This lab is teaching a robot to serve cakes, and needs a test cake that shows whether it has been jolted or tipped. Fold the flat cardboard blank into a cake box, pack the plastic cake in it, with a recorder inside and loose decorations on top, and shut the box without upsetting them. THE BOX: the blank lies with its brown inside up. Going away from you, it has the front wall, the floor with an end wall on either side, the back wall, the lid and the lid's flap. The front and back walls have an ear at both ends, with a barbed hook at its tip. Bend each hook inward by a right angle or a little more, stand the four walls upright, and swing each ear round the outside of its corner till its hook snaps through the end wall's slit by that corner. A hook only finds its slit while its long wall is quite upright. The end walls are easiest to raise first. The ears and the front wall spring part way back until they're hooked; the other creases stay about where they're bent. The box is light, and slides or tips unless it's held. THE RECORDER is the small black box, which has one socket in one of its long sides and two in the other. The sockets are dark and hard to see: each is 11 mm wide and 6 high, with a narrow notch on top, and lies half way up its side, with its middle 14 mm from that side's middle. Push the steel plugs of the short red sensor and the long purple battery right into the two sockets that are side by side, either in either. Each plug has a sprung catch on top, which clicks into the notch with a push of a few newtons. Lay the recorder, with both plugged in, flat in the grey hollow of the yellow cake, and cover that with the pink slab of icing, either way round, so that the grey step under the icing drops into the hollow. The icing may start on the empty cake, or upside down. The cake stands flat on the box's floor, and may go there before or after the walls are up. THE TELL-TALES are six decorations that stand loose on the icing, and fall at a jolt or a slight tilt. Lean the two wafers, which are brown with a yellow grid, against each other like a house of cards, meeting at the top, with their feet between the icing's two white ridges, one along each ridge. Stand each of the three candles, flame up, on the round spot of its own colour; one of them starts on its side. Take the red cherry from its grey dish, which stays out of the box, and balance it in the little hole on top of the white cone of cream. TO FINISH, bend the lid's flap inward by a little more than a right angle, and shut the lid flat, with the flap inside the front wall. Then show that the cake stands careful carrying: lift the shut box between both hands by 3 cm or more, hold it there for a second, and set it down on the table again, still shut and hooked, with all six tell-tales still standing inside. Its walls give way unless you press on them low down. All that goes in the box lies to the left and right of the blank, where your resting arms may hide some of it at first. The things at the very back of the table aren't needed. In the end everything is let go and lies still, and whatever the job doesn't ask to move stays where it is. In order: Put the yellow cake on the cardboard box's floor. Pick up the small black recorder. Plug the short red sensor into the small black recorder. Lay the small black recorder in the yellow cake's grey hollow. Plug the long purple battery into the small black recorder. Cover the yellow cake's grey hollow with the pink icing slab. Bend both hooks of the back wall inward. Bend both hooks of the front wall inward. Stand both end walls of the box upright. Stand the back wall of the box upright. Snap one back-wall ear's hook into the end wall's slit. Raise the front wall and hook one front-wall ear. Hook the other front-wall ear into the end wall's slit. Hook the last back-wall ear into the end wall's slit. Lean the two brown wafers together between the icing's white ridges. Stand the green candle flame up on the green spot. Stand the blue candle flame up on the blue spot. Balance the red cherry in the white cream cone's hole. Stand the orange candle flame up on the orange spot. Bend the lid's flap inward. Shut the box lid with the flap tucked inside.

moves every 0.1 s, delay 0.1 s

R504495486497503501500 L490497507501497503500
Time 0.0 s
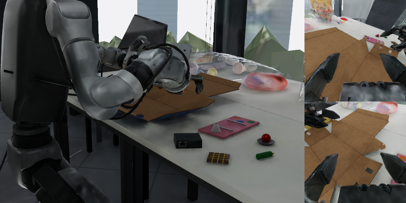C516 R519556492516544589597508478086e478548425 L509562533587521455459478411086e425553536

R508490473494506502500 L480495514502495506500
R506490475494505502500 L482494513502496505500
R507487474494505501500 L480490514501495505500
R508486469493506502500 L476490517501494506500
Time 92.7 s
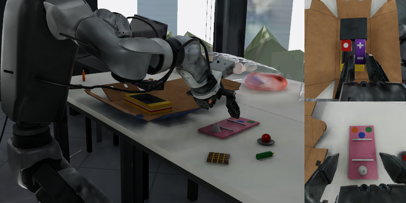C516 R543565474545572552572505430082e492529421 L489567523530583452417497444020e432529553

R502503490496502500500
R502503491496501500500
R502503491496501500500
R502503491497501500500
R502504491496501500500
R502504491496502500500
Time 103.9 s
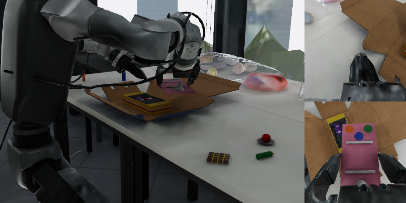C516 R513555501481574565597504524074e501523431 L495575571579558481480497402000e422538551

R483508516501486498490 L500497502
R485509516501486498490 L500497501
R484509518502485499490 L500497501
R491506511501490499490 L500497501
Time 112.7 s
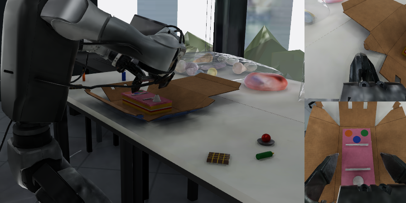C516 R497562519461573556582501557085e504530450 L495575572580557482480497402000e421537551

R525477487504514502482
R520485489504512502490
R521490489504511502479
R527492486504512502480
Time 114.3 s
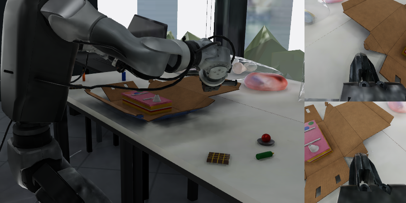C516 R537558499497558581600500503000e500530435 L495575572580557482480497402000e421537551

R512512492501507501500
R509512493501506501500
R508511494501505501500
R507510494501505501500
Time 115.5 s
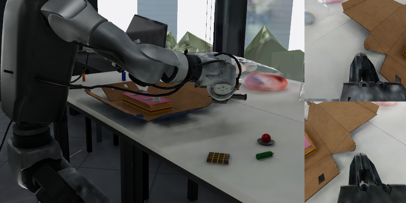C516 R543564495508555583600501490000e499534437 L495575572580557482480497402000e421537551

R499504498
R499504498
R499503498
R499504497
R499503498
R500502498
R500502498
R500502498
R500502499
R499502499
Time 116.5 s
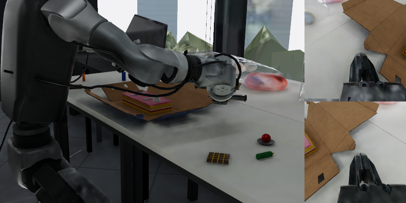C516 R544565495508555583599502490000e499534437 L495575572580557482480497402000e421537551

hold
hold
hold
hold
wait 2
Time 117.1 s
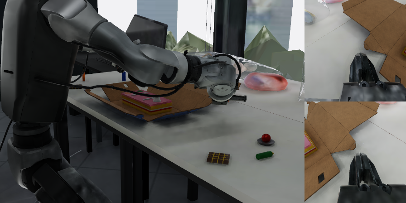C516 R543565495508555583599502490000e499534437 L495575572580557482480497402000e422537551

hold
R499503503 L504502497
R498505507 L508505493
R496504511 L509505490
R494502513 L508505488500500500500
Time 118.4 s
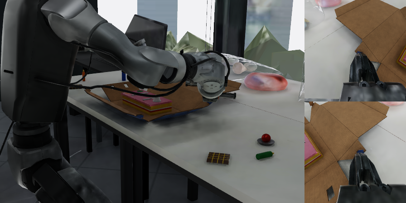C516 R538565501507556583599502490000e499535437 L500573565581556483480498402000e422539550

R503497496 L497501501
R505496492 L494500504
R506496490 L492499506
R506496493 L494499505
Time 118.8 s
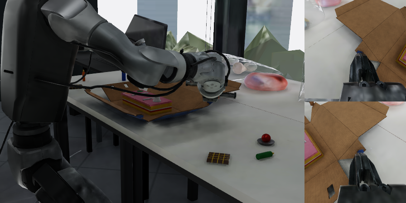C516 R539565500507556583599502490000e499534436 L499573566580557482480498402000e421539550

R505496494 L495499504
R505496493 L495499505
R506495492 L494499506
R506496492 L494500506
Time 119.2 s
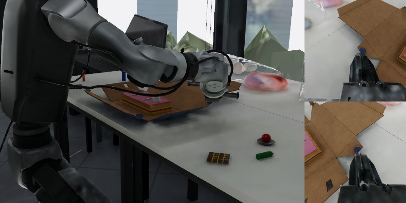C516 R540564498507556583600502490000e499534435 L497572568580557482480498402000e420538551

R505496493 L494500505
R504496495 L496500503
R503497497 L498500501
R503498499
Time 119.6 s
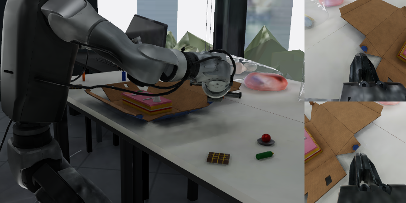C516 R540563496507556583599502490000e499533435 L496572569580557482480497402000e420537551

R503498499
R503498499
R502498499
R502498499
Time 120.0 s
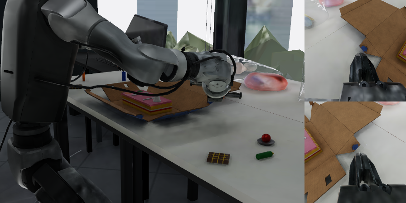C516 R541563496507556583599502490000e499533435 L496572569581557482480497402000e420537551

R502498500
R502498499
R502498499
R502498499
R502498500
R502497500
R502497499
R502498500
R502498500
R502498500
R502498500
R502498500
R502498500
R502498500
R502498500
R502498500
R502498500
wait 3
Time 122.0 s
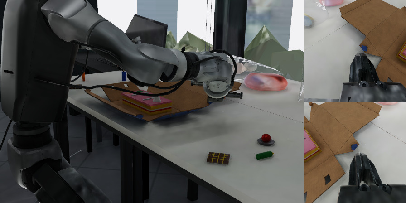C516 R541563495508555583599502489000e498533434 L496572569581557482480497402000e419537551

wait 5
R487497492501497500500 L487497493500504499500
R475494483502493500500 L474494486499509498500
R475493486502493500500 L479492484499509498500
R474490489503493500500 L481488481499509496500
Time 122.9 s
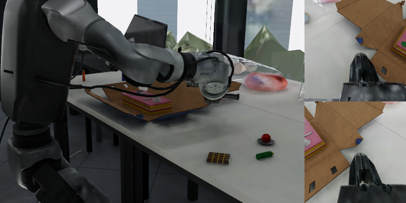C516 R537563491505555583600502493000e496532429 L489573567579557478476496403000e414537551

R471490485503493500500 L476489480500509496500
R469491481503493500500 L472489480500509497500
R468489483504493499500 L473487478500509496500
R466489482504493499500 L471488478499509496500
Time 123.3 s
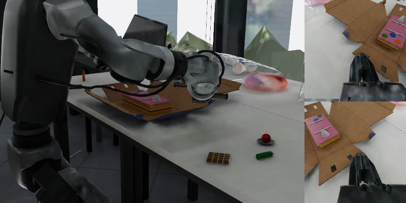C516 R528561484498554584600502501000e491528421 L480571561577556470467495406000e404534550

R468490483504493500500 L473490479499509496500
R469491484504493499500 L473490480500509495500
R468494482504493499500 L471493480500509496500
R469496482503494500500 L471495481500508496500
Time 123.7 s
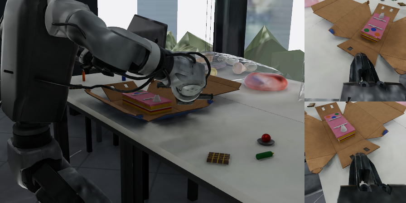C516 R516560476491552585600502509000e485523414 L468569553575553461457495410000e394531546

R471499483504494499500 L473498482500508496500e481500485
R473502485504494499500e483499490 L474502484500508496500
R476505485503494499500e484503492 L476505487501507497500
R480505487502495499500 L479507490501506499500
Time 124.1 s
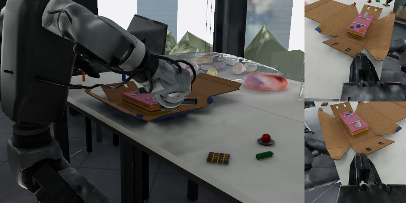C516 R506560470486549586599502516000e480519410 L458569546573549453449495414000e387530541

R484508489501496500500 L483509492501504499500
R487510490500497501500 L487510494501504500500
R489511491 L489510495
R489512491499498502500 L490510496500502501500
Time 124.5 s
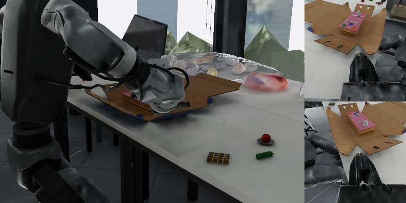C516 R502561467482547587598499521000e477521408 L454570544572548450444498417000e385531539

R490511491 L490510495499502501500
R490511492 L490510495
R490510492499499502500 L491510495499502501500
R490511492 L491510495
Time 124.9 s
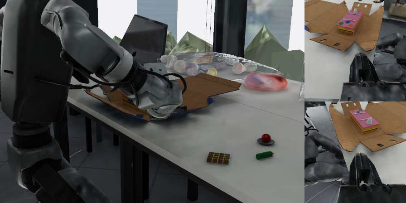C516 R500563465480546586597498523000e475522408 L452572543571548448442498419000e385532538

R492509493499499503500 L493509496
R494506495499500503500 L495506497
R495505496498500503500 L495505497
R495505497498501503500 L496505498
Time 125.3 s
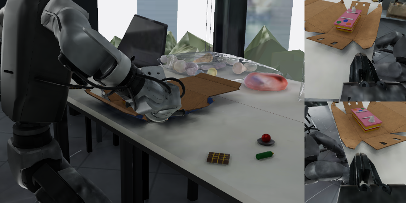C516 R499565464479546586597498525000e475524408 L451574542570547447441499420000e385533537

R495505497498501503500 L496505498
R494505497498501503500 L496504498
R494505496498500503500 L497504498
R494505496498500503500 L497504498
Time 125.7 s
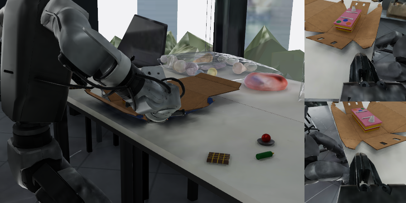C516 R499565465479546586597498524000e475523408 L450574542570547447441499420000e385533537

R495504496 L497504498
R496504496 L497504498
R496504496 L497504498
R496504496 L497504498
R496504496 L497503499
R496504497 L498501499
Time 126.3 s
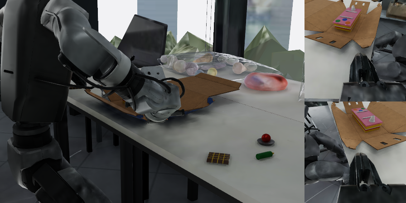C516 R499565464479546586597499525000e475523408 L450574542570548447441498420000e384533537

R497504497 L499501499
R497504498
R497503498
R497503498
R497503497
R497503497
R497503497
R497503498
R497503498
R497503497
R497503497
R497503498
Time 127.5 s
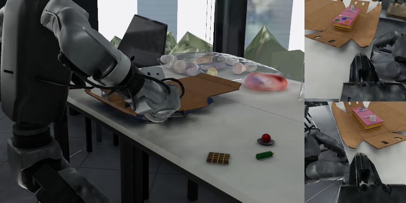C516 R499565464479547586597499525000e475523408 L449575541570548447441497420000e384533537

R497503498
R497503498
R497503498
R497503498
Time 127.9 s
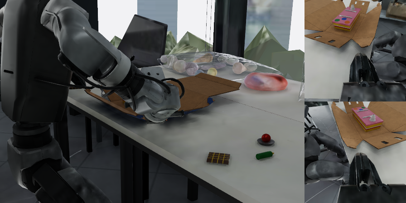C516 R499565464479547586597499525000e475523408 L449575541570548447441497420000e384533537

R497503498
R497503498
R497503498
R497502498
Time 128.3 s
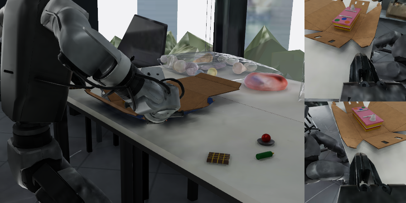C516 R498565464478547586597500525000e475523408 L449575541570548447441497420000e384533537

R498501498
hold
hold
hold
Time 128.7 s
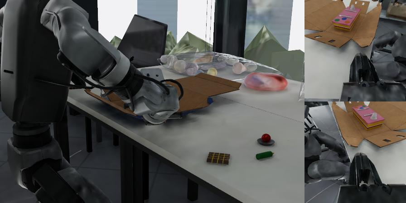C516 R498566464478547585597501524000e474523408 L449575541570548447441497420000e384533537

R497502503 L501502496
R493503506 L503505491
R491503509501500501500 L505504488500501500500
R490502511 L506502487
R492499511 L507498489
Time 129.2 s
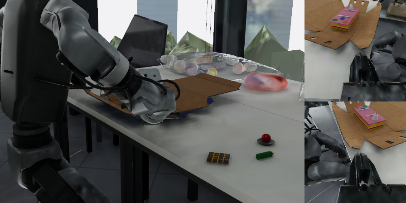C516 R496567465478547586597501524000e474523408 L451576539570548447441497420000e384533536

R494496512 L508496491
R495496510 L507495493
R496496509 L506495493
R496497509 L506496493
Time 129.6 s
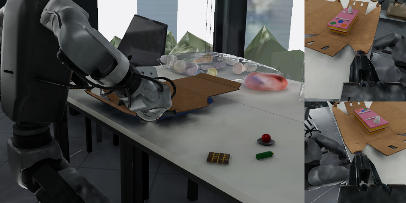C516 R495566469478546586597502523000e475523408 L453575536570548447441497420000e384533536

R495497508 L506497493
R496498506 L503499495
R497499503 L502499497
R502499497 L498498504
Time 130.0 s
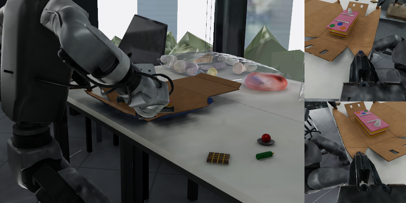C516 R494565471479546586597502523000e475522408 L455574534570548447441497420000e384533536

R504498493 L496497508
R507497491 L495496511
R506497495 L498495509
R506498496 L499496508
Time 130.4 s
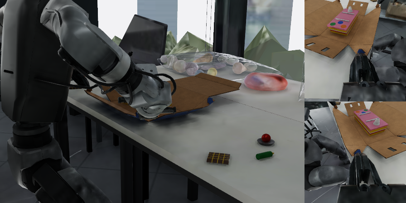C516 R495564469478546586597502524000e475522408 L453574536569549446440496420000e384532537

R505498495 L499496508
R507497494 L498495509
R507496494 L498494509
R506497495 L498495508
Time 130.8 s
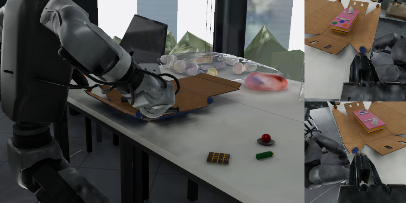C516 R496564467478546586597502524000e475521408 L452574538569549446440496420000e384532537

R504498497 L500496506
R502499498 L501496504
L502496503
L501496502
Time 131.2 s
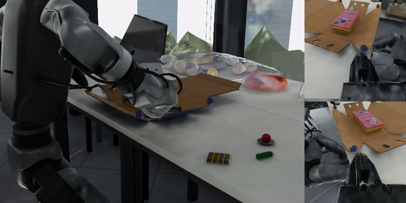C516 R497563466478546586597502524000e475521408 L452573539569549446440496420000e384532537

L501497502
L501497502
L501497502
L501497502
L501497502
L501497502
L501497502
L501498502
L501498501
hold
